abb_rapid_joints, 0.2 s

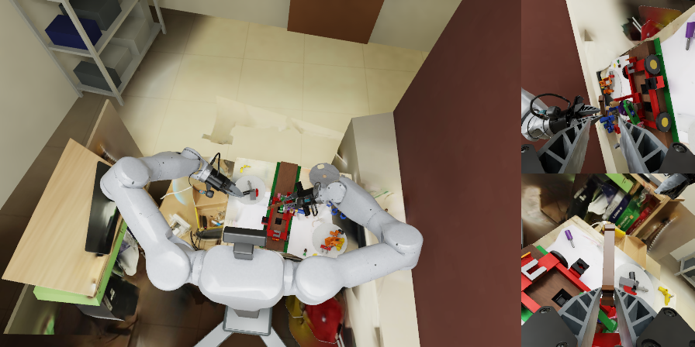R joints 0 -23 -27 -99 27 -30 41, 356 -121 179, -1 78 -62, 80 38 46, 12. L joints -24 -50 64 -91 53 -38 57, 347 62 236, -27 -86 -43, 24 37 -90, 28. Camera -155 -47 1355, 48 3 -88, 10 -99 2
T_ROB_R: MoveAbsJ [-0.2,-23.0,-27.5,-99.4,27.1,-29.5,41.0], vmax, fine, tool0;
T_ROB_R: g_MoveTo 11.5;
T_ROB_L: MoveAbsJ [-24.3,-50.0,64.3,-91.0,53.2,-38.0,56.7], vmax, fine, tool0;
T_ROB_L: g_MoveTo 28.0;

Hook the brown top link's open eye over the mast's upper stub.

T_ROB_R: MoveAbsJ [0.5,-21.6,-27.0,-98.9,25.7,-34.7,42.2], vmax, fine, tool0;
T_ROB_R: g_MoveTo 0.0;
T_ROB_L: MoveAbsJ [-24.8,-53.6,64.3,-91.2,50.7,-38.5,55.5], vmax, fine, tool0;
T_ROB_L: g_MoveTo 26.5;
